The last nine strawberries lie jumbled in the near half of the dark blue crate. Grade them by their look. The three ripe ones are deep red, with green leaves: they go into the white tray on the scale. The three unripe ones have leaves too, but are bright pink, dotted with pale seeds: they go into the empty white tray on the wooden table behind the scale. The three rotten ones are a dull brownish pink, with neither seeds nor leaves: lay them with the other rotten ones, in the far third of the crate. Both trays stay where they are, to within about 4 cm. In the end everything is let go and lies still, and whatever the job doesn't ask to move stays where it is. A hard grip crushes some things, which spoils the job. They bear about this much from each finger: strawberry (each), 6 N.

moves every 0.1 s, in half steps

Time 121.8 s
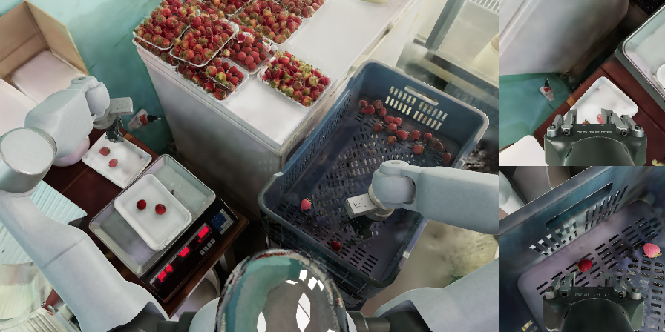C564 R556776327479597489470504595044e629648296 L393770414496597526513526404043e395646319

R483526486
R484532495
R489526493
R492522495
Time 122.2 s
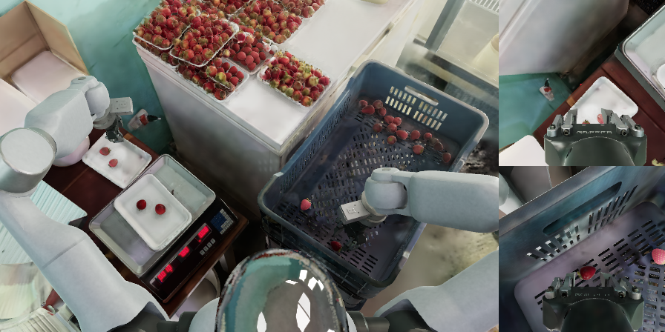C564 R553781326478597489469504595044e628650300 L393770414496597526513526404043e395646319

R494522499
R496522498
R496518500
R498510502
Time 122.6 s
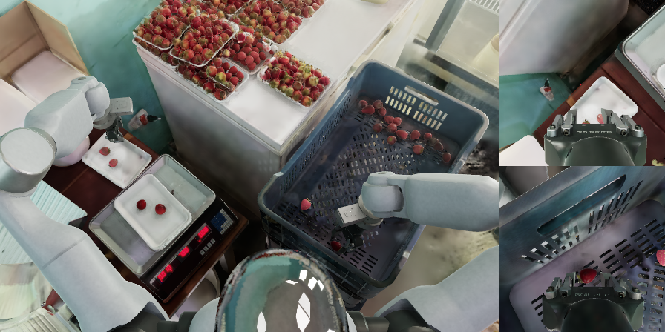C564 R553785325478597489470504595044e627652303 L393770414496597526513526404043e395646319

R498508502500502500495
R498510502500502500495
R498512500500500500495
R496512500500500500495
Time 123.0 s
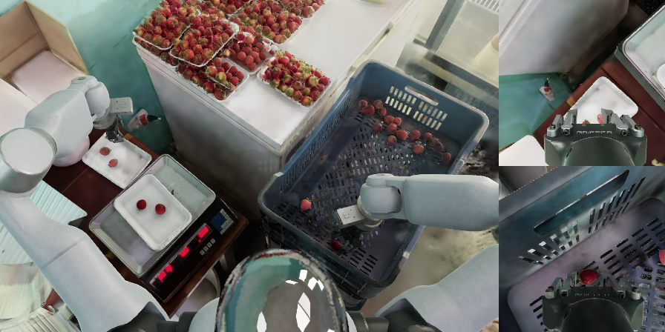C564 R552787325478597489470504595039e626653304 L393770414496597526513526404043e395646319

R496510502500500500495
R498506502500500500495
R500502504500502500495
hold
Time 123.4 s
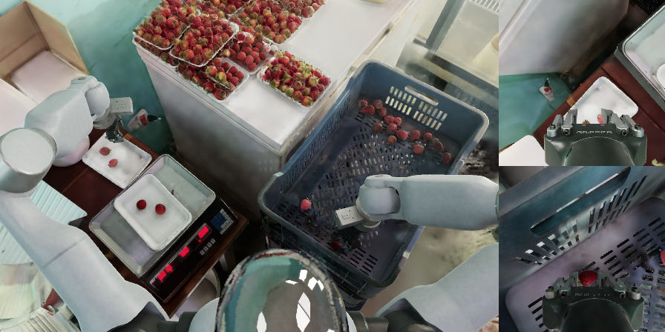C564 R552788325479597489470505595033e626653305 L393770414496597526513526404043e395646319

hold
hold
hold
R500500502500500502505
R500498500500500502505
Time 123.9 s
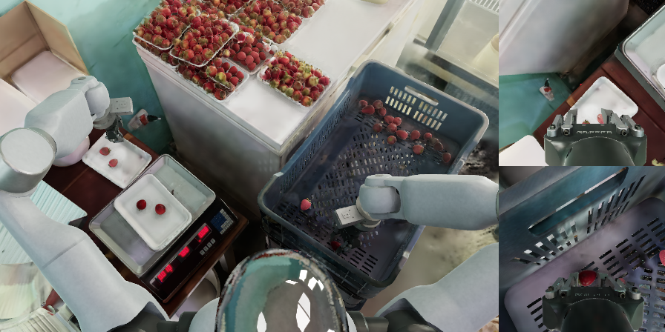C564 R552788325478597489471504595034e626653305 L393770414496597526513526404043e395646319

R500500500500500500496
R502500498500500500494
R500500498500500500495
hold
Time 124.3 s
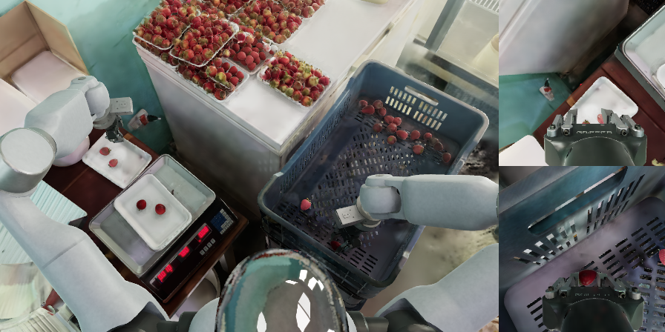C564 R552788325478597489471504596031e626653304 L393770414496597526513526404043e395646319

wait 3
R500482500
R502464500
R502442502
R506430503
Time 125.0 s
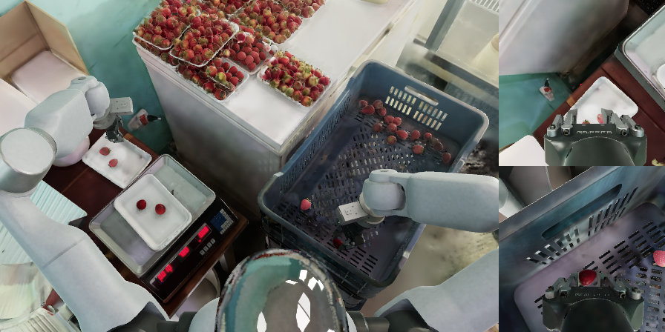C564 R553780325478597488470505595031e628650300 L393770414496597526513526404043e395646319

R507418507
R507414509
R503446508
R499482506
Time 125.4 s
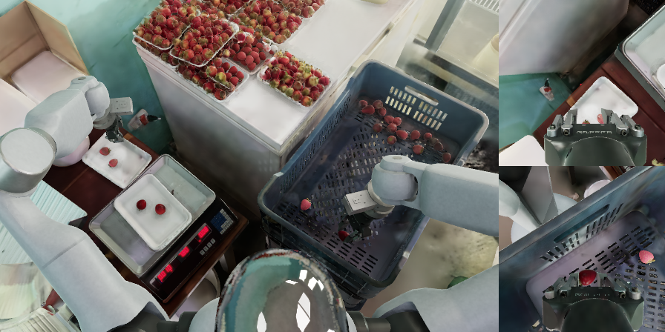C564 R554767326478597489471504596031e630645291 L393770414496597526513526404043e395646319

hold
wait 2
R501502508500514500500 L525494490500504498500
R502502520498530498500 L552488481500508496500
R503504528500538498500 L568484476501510494500
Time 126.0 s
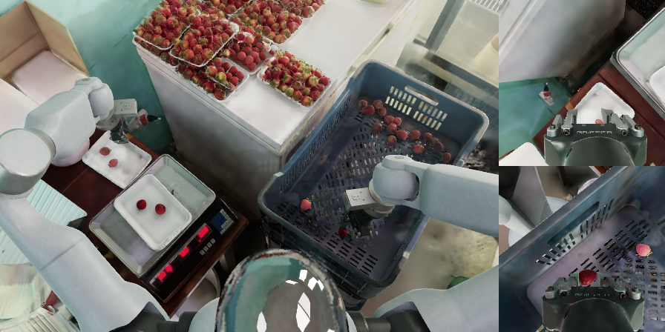C564 R554768328478597491485505599031e631646291 L400768411498597526510526404043e395644318

R503504532500538498500 L568484476501512494500
R503504528500536498500e493490505 L566484476503512494500
R505502533500536498500e487480509 L568484476503512494500e486488479
R509504531500536496500 L569484472501512494500
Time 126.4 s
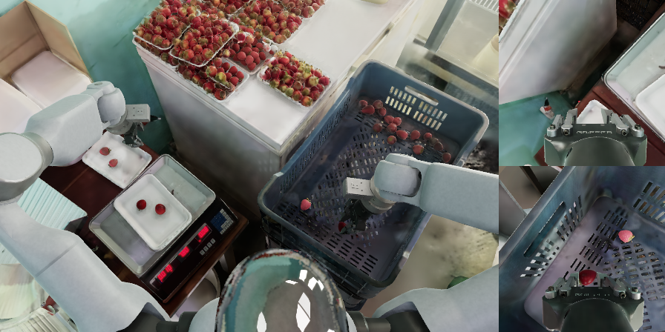C564 R554768333477597496508506599031e630645291 L411765407503596527504527404043e393640314

R509504531500538496500 L571484474501512492500
R505504529500536498500e491492509 L568482476501512494500
R503504530500536498500e476470516 L567484474501510494500
R509504531501536494500 L568484476501510494500
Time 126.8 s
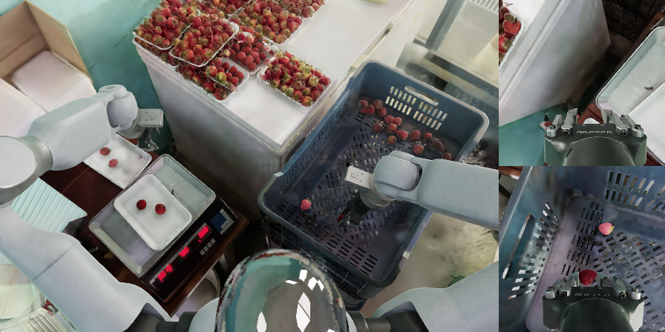C564 R554769339479598502539506592031e628643293 L426761402510596527497527404043e393638312

R511504529501536494500 L568484476501512494500
R510506527500536496500e472470518 L568482476503512494500e493496489
R510506525500536496500e472472520 L568482476503512494500e491500489
R510506525500536496500 L569482474501512494500
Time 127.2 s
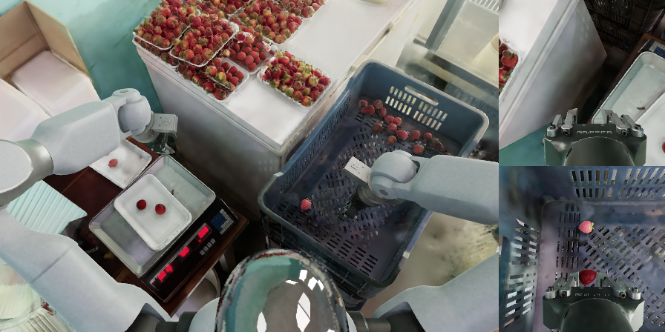C564 R555770344482598507562506578031e623638297 L439758397516595527491528405043e392637310

R508506525500536496500 L568482476501512494500
R506510525498534496500e463474527 L568482476503512494500
R504510524500532498500e451462534 L566484476503512494500
R513528537502518496500 L567484474501510494500
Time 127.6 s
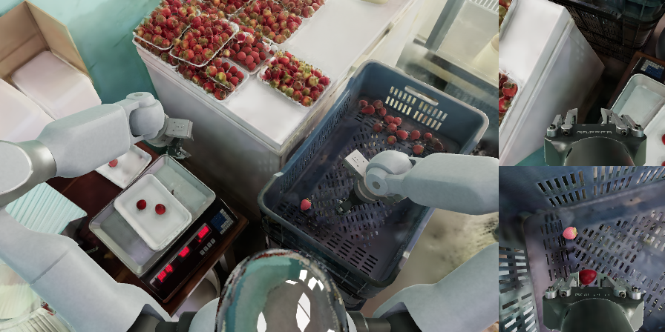C564 R555771348485598510578506562031e618634301 L451755393521594526485530406043e392635309

R514544543 L568482476501510494500
R509554537e452506560 L568482476503512494500e500502502
R503554530e447500559 L566482476503512494500e500506504
R509546513 L567486474501512494500
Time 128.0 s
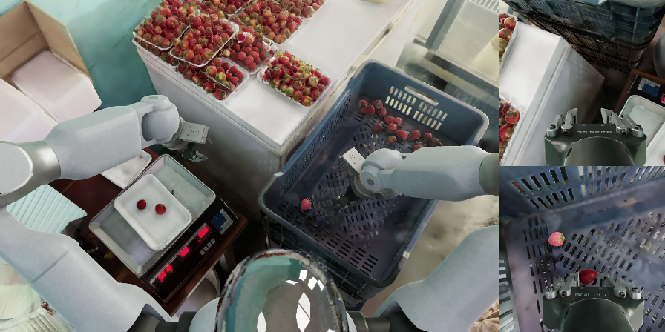C564 R556782355486598511579505561031e610635312 L466751387528593525478532408043e393635310

R508536505 L567486474500512496500
R504518500500500498514e474496520 L569484474500512496500
R504506502500498498514e469484515 L567484474501510494500
R502500502500498500510 L567486474501510494500e505506510
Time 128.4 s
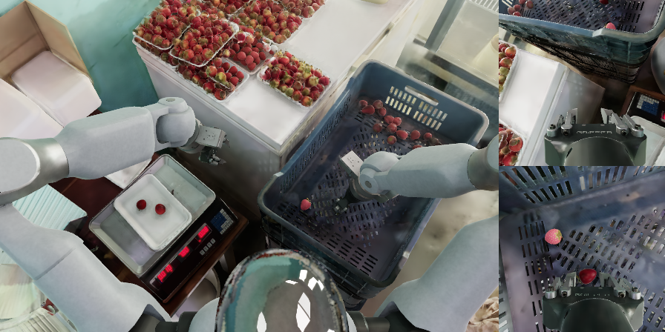C564 R557785355486598510579505561041e606635315 L477748383532592524473533410043e396633311

R504500504 L567486474501512494500e507508513
R502500504e479488506 L567486474501512494500
R502500504e475486508 L567486474501512494500
R504472502 L567486472501512494500
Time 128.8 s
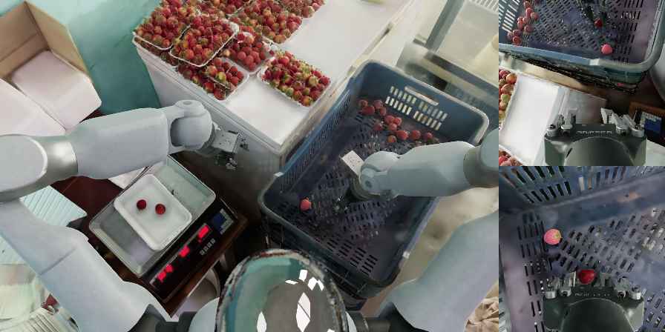C564 R557785355486598510579505561043e603633315 L492744378538590521467535412043e399634314

R502444502 L567484474501512494500
R507434511500496500500 L567484474501512494500
R515440515500492500500e477448468 L567486474503510494500
R529452531502488500500e472456477 L567488474503512494500e518510522
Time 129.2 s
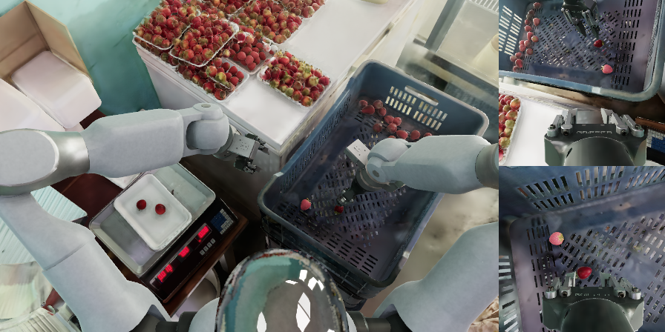C564 R559773357485598509576506565043e602626309 L505741373544588520462538416043e403633317

R540460542504482500500 L567490472501514494500e518512524
R550474549504480500500 L567496474501514494500
R550482551504478500500e486494505 L568498476501514492500
R552488551504478500500e483498513 L564510476499516506500
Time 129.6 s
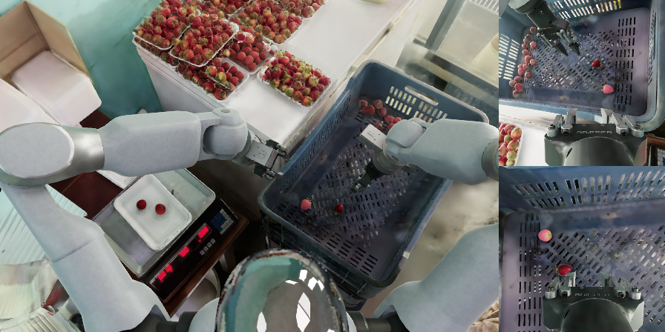C564 R568768366483598509565504576043e601623308 L518740367548587515454539420043e410635322

R554490549502478498500 L560522477498516518500
R554490551502478500500 L554536483500518526500e603494543
R552490551502476500500 L537550491499518530500
R554490551502476500500 L529560495499518532500
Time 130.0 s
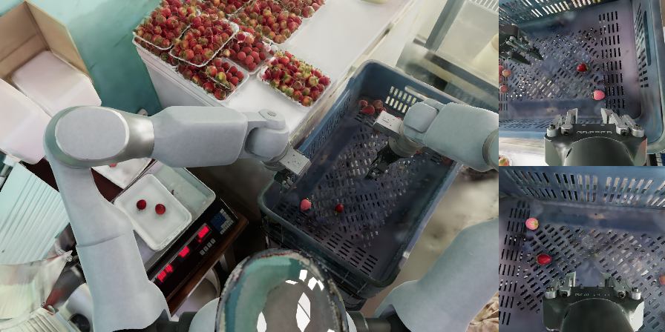C564 R578766375482598507550504586043e600626311 L528749362532595508437527428043e429634330

R552490549502478500500 L522562500499516530500
R533494531502488500500e507514509 L512540505500508518500e546536528
R528494525502488500500e509514507 L507534509501506514500e526546528
R524494524500484502500 L510538503499508514500
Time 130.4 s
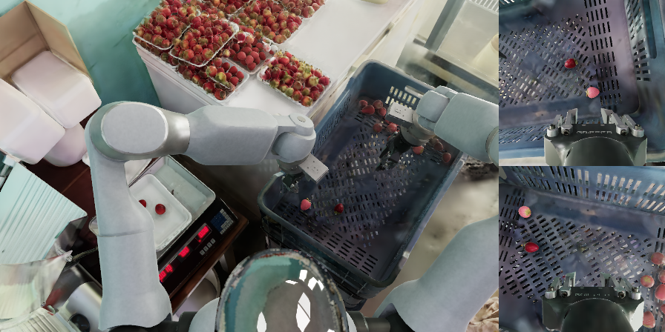C564 R586765381481598506541503591043e602629313 L530758362518598506428517433043e441639335

R527492531502484500500 L514542497499508514500
R516494520502490500500 L506524505499504508500e517534518
R511496513500492500500 L501520506499502506500e502540518
R511496509500492500500 L504520502498502504500
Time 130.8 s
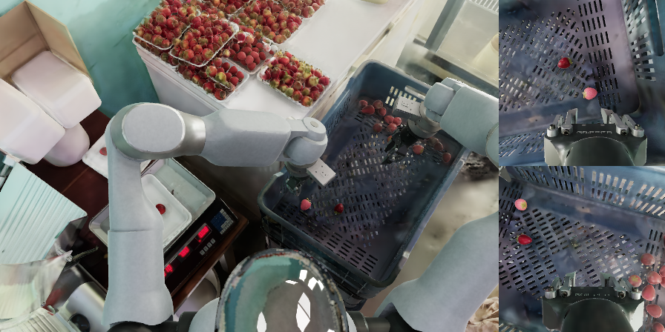C564 R589764385480598506535502594043e602631315 L531763362512599505425512435043e446644338

R511496511500492500500 L506522501499504506500
R507496509500492502500 L504518502499504506500
R505498507 L502514502e501534514
R504498504498496500500 L500512504500502504500e493538515
